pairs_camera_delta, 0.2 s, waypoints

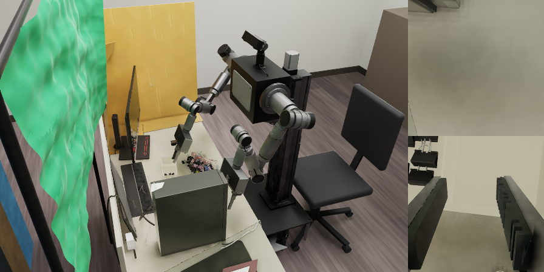R -160 122 1948, -38 83 40, -25 -51 82, 27. L 94 281 1617, -24 85 46, -36 -52 78, 92. Camera 1274, 0 -83 -56

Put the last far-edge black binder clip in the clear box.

R: position x=+27 y=-14 z=+35 rotation rx=+1.7 ry=-1.5 rz=-3.2 grip=-1 | L: position x=+0 y=+0 z=+0 rotation rx=-0.1 ry=+0.0 rz=+0.0
